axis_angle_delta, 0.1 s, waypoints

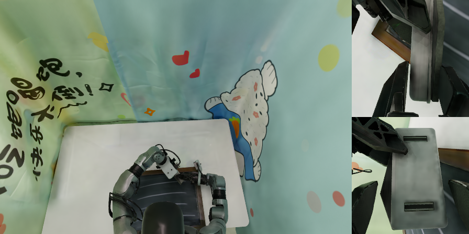R 264 -54 68, 21 97 -10, 22 -15 -96, 74. L 289 -22 86, -24 -45 -86, -58 78 -25, 27. Camera 69 -15 1066, 47 -3 -88, -3 -100 2

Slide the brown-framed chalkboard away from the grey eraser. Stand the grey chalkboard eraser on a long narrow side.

right position: -1.1 -5.8 0.5; rotation: -0.91 -0.18 -0.37 7.7; gripper: 7.5
left position: 0.0 0.0 0.0; rotation: -0.13 0.81 0.57 0.5; gripper: 0.0
